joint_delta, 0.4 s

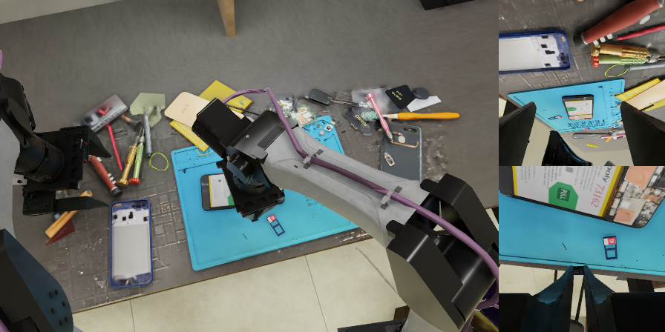R joints 40 108 80 -55 -1 28, 251 5 67, 8 8 -99, 21 -98 -7, 10. L joints 15 105 83 -68 9 -70, 329 256 104, 3 -16 -99, 100 -8 5, 86. Camera 50 38 809, 36 -5 -93, -13 -99 0

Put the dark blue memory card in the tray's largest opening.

R487474442519508375497 L500500500500500500501
